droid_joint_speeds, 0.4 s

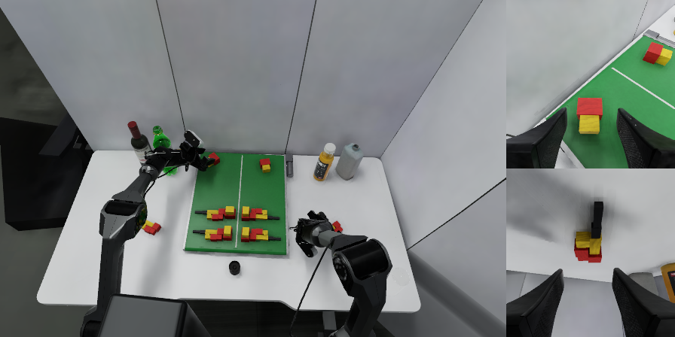R joints 24 108 -47 -67 46 -50, 344 -315 66, 38 -54 -75, 82 58 0, 53. L joints -6 141 -116 -59 39 80, 605 137 96, 54 -59 -61, -74 -68 0, 58. Camera -88 -39 1027, 57 0 -82, 4 -100 3

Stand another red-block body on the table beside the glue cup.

[0.00, 0.00, 0.00, 0.00, 0.00, 0.00, 0.47, -0.03, 0.11, -0.11, 0.01, -0.02, -0.02, 0.41]
